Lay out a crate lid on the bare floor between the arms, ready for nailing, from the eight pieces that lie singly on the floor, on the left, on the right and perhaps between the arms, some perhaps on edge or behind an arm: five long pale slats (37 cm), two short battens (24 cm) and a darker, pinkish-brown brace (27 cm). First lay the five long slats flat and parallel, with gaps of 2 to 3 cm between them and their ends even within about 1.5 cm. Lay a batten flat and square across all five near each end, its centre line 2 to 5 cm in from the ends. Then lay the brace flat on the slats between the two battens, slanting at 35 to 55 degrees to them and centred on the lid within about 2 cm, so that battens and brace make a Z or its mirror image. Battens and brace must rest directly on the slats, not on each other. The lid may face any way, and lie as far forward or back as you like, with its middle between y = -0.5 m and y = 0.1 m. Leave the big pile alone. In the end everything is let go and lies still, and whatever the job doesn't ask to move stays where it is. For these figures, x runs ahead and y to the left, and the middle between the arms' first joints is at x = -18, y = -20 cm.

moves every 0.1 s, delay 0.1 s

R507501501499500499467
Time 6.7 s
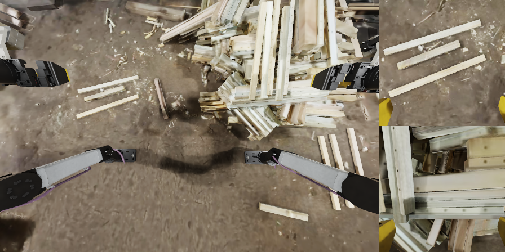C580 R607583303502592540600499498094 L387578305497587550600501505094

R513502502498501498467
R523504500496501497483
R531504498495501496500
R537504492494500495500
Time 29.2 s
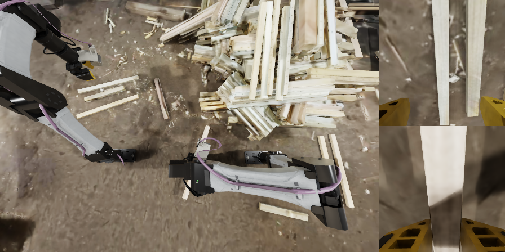C580 R503642231503600496595496469023 L374623338503600500531499405062

R496501500
R497501500
R497501500
R497501500
R497501500
R497501500
R497501500
R498501500
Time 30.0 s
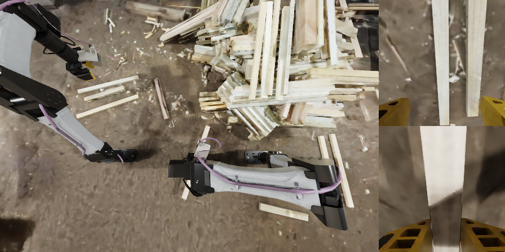C580 R502642231502600495595497468023 L374623338503600500531499405062

hold
hold
hold
hold
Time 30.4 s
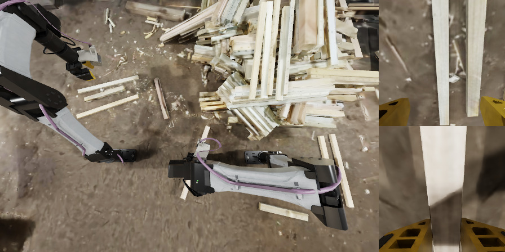C580 R502642231501600495594497467023 L374623338503600500531499405062

R499509502 L499508501500500500479
R498517505 L499516501500500500479
R498523505 L498529501500500500488
R498524504 L498539500
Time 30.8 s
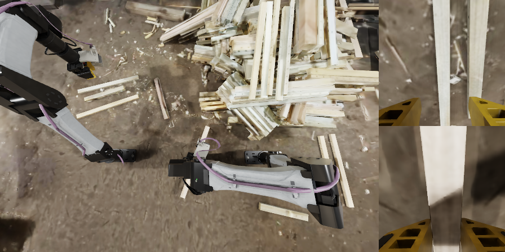C580 R502646232502600495594496466023 L374627338503600498531497405041

R497518502 L497541503
R496513501 L496536506505500501500
R496507501 L496524508506500502500
R497504501 L496519508506500502500
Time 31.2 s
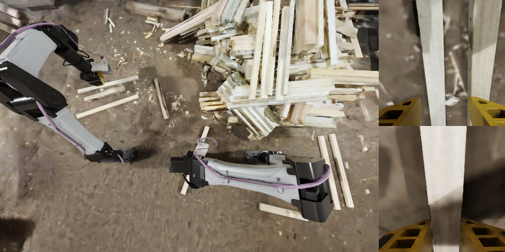C580 R501651232502600495594497466023 L374640336504600495531494405041

R499502501 L496515508505500502500
L497516504504500501500
L497513502
L497512500
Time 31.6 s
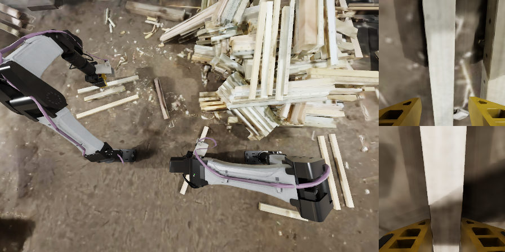C580 R501651232501600495594498466023 L374645338503600499531498405041

L497510501
L498512500
L498512498
L498514497
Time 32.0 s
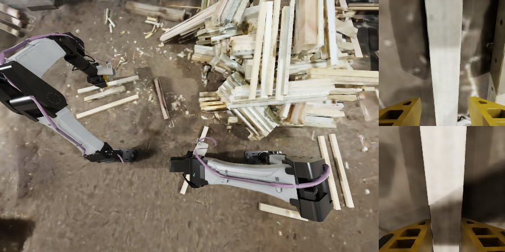C580 R501651232501600495594497466023 L374647339503600501531500405041

L498514497
L498513497
L498511497
L498510496
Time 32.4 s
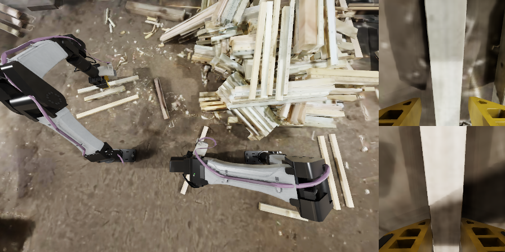C580 R501651232501600495594497467023 L374648339502600502531501405041

L499509496
L499509495
L499507496
L498507497
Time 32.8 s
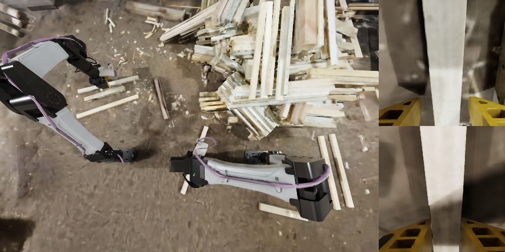C580 R501651232501600495594497467023 L374649339502600502531501405041

L498506497
L498506497
L498506496
L499506496
L499506496
L498506496
L498506497
L499506497
L498506497
R500500500501500499514 L498508497498499500468
R500500500501500499510 L498510497498499500468
R500500500501500500507 L498510497498499500483
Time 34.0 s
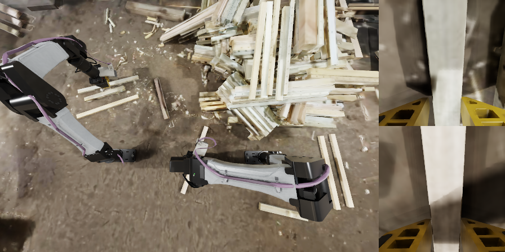C580 R501652232502600496594497467034 L374649339502600502531501405023

L498510497498499500488
R499492499 L499510496498499500488
R499486499 L499510496498500500487
R499473499 L499509496
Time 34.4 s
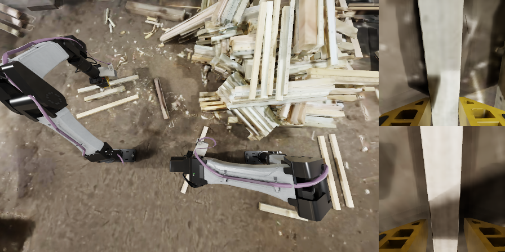C580 R502652232503600496594496467033 L374649339502600502531501405023

R498460499 L499509495
R500449502 L499503494
R506444505500500503500 L499497494
R508455505 L499497495
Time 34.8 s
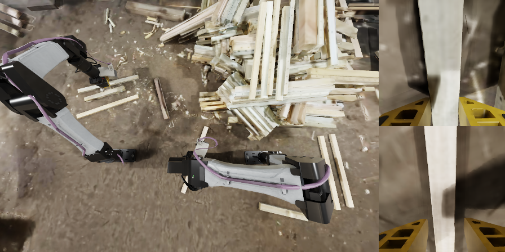C580 R502643233504600496594495466033 L374649339502600502531501405023

R505468504 L499487495
R502481501 L499478495
R500486499 L499473497
R497486499500499504500 L500471497
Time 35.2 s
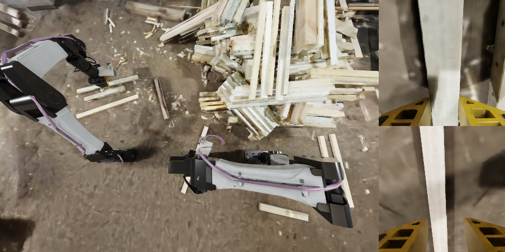C580 R504639234505600496594494466033 L374646338503600500531499405023

R496486499500499504500 L502474495
R496486499500499504500 L503476493
R496486500500499504500 L503475496
R495486500500499504500 L503474498
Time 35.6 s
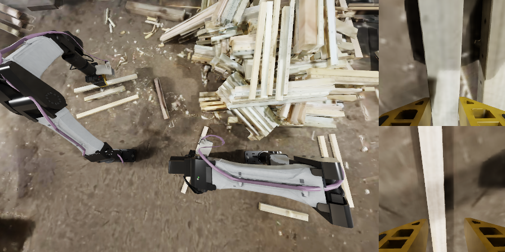C580 R505639234506600496594493466033 L374643336503600498531497405023

R495486499500499504500 L504475499
R495486499500500505500 L504476499
R495486500500500505500 L504477499
R495486499500500505500 L502480500
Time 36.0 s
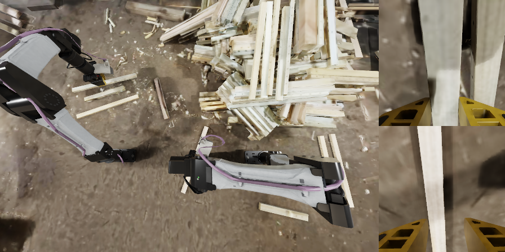C580 R505639234506600496594493466033 L375640336503600498530497405023

R495486499500500505500 L501482501503499501490
R495486500500500505500 L501484501503499501490
R495486500500500505500 L500484502503499501490
R495486499500500505500 L500484502503499501490
R495486499500500505500 L500484502503498501490
R495486500500500505500 L500485502503498501490
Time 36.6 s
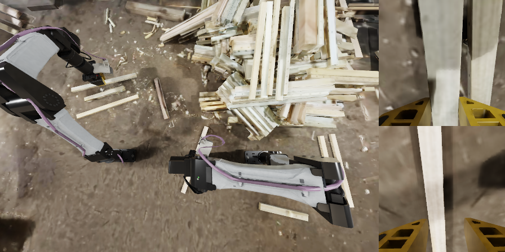C580 R505639234506600496594493466033 L375639336503600498530497405023

R495486499500500505500 L500485502503499501490
R495486499500500505500 L500485502503499501490
R495486499500500505500 L500485502503499501490
R495486500500500505500 L500485502503499501490
R495486500500500505500 L500485502503499501490
R495487499500500505500 L500485502503499501490
R495488499500500504500 L500487502503499501490
R495488500500500504500 L501491501
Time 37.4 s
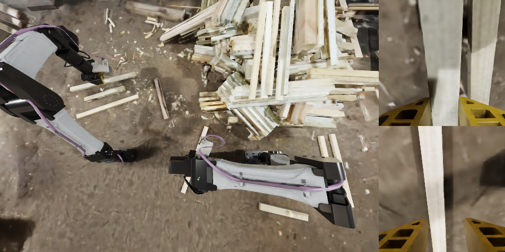C580 R505638234505600496594494466033 L375636336503600500531499405023

R495488500500500504500 L501497500
R495488499500500504500
R495488499500500504500 L500502500
R495488500500500504500 L500502500
